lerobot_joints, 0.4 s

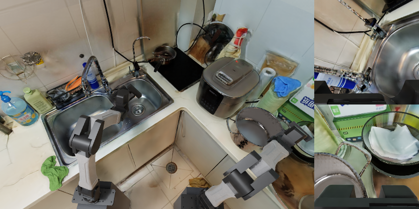R joints -54 97 69 -12 -3 5, 277 -622 120, 49 -59 -65, -82 -57 -10, 9. L joints -14 116 70 25 -25 45, 549 228 107, 92 21 -32, -12 -62 -77, 49. Camera -100 -49 952, 57 3 -82, 6 -100 0
{"right_j1.pos": -54.1, "right_j2.pos": 97.4, "right_j3.pos": 69.1, "right_j4.pos": -12.2, "right_j5.pos": -3.0, "right_j6.pos": 5.1, "right_grip.pos": 12, "left_j1.pos": -14.2, "left_j2.pos": 116.4, "left_j3.pos": 70.4, "left_j4.pos": 25.4, "left_j5.pos": -25.5, "left_j6.pos": 45.4, "left_grip.pos": 66}

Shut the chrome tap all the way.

{"right_j1.pos": -54.3, "right_j2.pos": 98.5, "right_j3.pos": 66.1, "right_j4.pos": -8.1, "right_j5.pos": -2.9, "right_j6.pos": 5.1, "right_grip.pos": 0, "left_j1.pos": -12.0, "left_j2.pos": 125.3, "left_j3.pos": 81.0, "left_j4.pos": 23.8, "left_j5.pos": -23.4, "left_j6.pos": 46.1, "left_grip.pos": 65}
